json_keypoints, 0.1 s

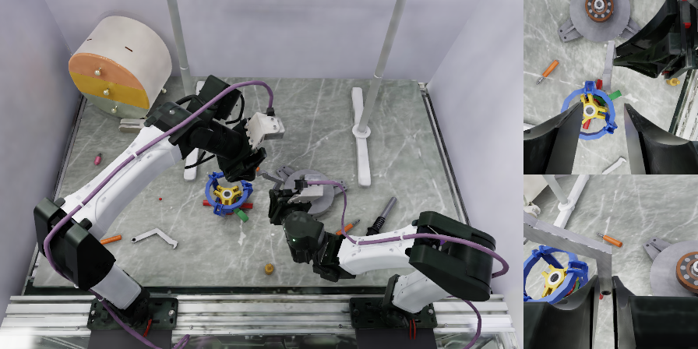R 258 -27 134, 96 23 -13, 19 -94 -29, 13. L 264 40 243, 16 -66 -73, -97 -24 1, 44. Camera -175 42 954, 51 -4 -86, -1 -100 4
{"right": {"points": [142.4, -54.6, 149.9, 255.1, -11.5, 138.8, 261.2, -42.3, 129.4]}, "left": {"points": [245.6, 119.4, 330.8, 233.3, 32.2, 243.1, 295.6, 47.6, 242.5]}}

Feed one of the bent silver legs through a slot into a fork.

{"right": {"points": [143.3, -40.0, 166.4, 258.1, -3.8, 167.2, 262.2, -22.2, 160.5]}, "left": {"points": [243.3, 118.5, 336.4, 231.4, 28.2, 251.6, 295.0, 43.1, 252.0]}}
